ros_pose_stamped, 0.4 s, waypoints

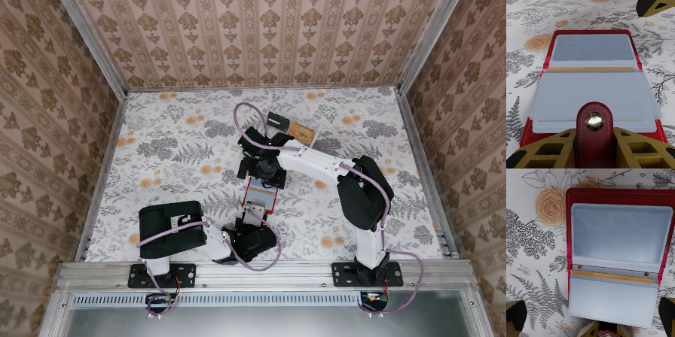R 281 5 84, 15 18 -97, -19 -96 -21, 94. L 201 18 17, 88 -20 -42, -24 -97 -3, 21. Camera -166 -1 954, 49 3 -87, 0 -100 -3
right_pose: {position: {x: 0.2811, y: 0.0052, z: 0.0837}, orientation: {x: -0.988, y: 0.103, z: -0.065, w: 0.099}}
right_gripper: {position: 0.0935}
left_pose: {position: {x: 0.2006, y: 0.0184, z: 0.0175}, orientation: {x: 0.836, y: -0.111, z: 0.534, w: 0.050}}
left_gripper: {position: 0.0206}

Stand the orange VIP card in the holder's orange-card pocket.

right_pose: {position: {x: 0.2840, y: 0.0061, z: 0.0688}, orientation: {x: -0.989, y: 0.117, z: -0.076, w: 0.039}}
right_gripper: {position: 0.0938}
left_pose: {position: {x: 0.1994, y: 0.0165, z: 0.0185}, orientation: {x: 0.837, y: -0.104, z: 0.534, w: 0.060}}
left_gripper: {position: 0.0000}
